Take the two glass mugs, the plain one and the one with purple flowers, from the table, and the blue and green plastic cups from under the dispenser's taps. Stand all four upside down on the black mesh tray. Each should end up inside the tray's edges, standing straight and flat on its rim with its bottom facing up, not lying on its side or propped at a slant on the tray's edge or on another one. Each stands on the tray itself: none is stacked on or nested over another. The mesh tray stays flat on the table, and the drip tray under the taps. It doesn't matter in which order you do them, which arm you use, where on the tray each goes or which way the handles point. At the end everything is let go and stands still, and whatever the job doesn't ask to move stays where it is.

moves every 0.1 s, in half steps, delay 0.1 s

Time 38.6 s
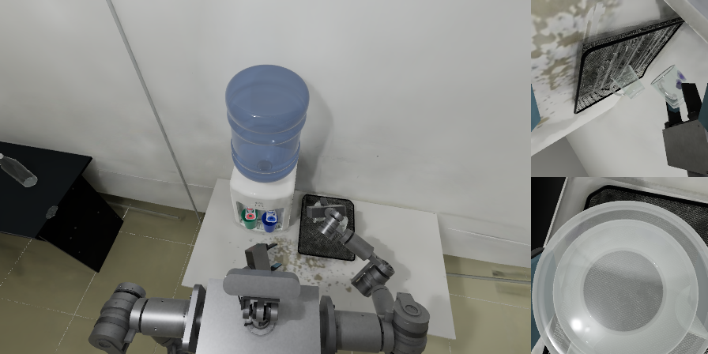C557 R568810404497584554600500506066e610770320 L516815352566552555480442579082e425796269

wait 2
L492506505509502508500e493502503
L473524523528510530500e479506518
L447542547552522557500e463512536
L424544570571530578500e449512550
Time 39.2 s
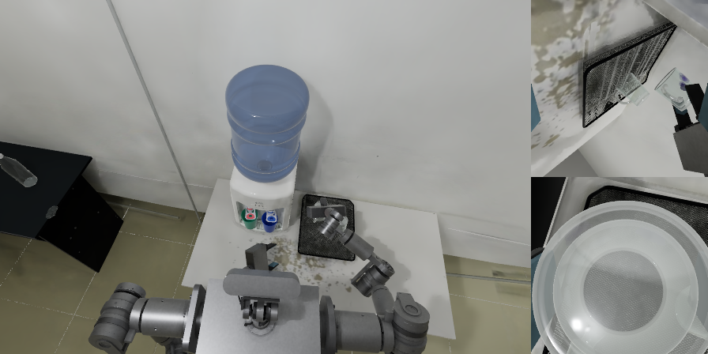C557 R568810404497584554600500506066e610770320 L512819355560554559496428570082e422796272

L411538588580534594500e441510562
L405524596585536601500e437506569
L409508594581534599500e435500568
L421496583571530590500e442496561
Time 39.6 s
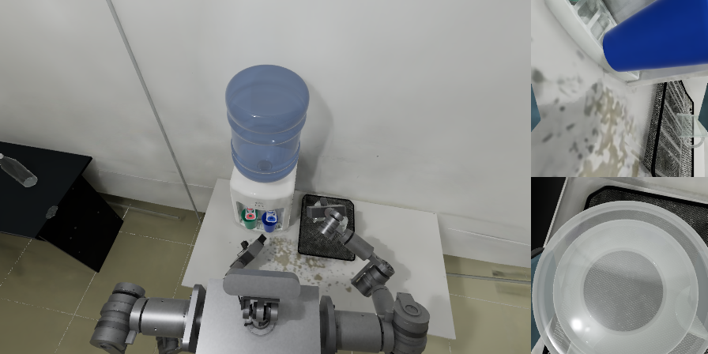C557 R568810404497584554600500506066e610770320 L493825373540548578564424513082e410798284

L440490564554522572500e455494548
L465492537533512545500e473494531
L487498513513506517500e488498511
hold
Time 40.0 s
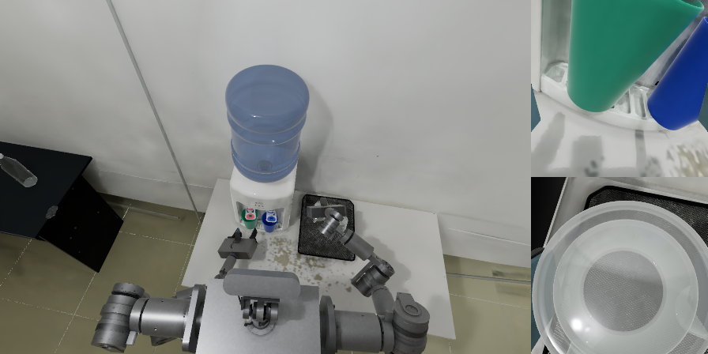C557 R568810404497584554600500506066e610770320 L482824384533536588590461482082e402797293

hold
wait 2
R500510500 L501500506506496506500
R500522500 L504502512512492515500
R501526498 L506504513514492516500e550502477
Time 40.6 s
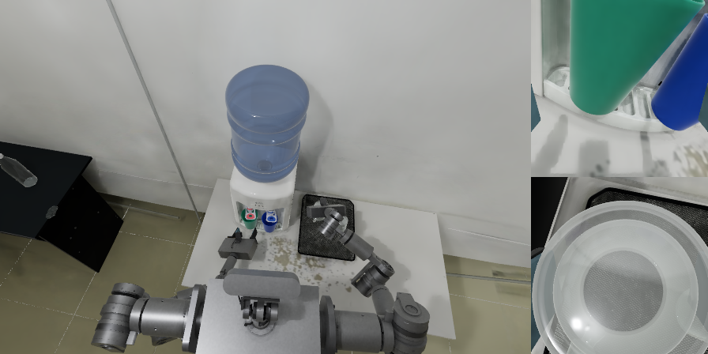C557 R568810405497584555600500506066e610770320 L482824384532535588592465481082e402797293

R501526498 L506504513514492516500e549502475
R500528500 L502510511511490516500
R500528500 L504504512514492516500
R501526498 L506502513514492516500
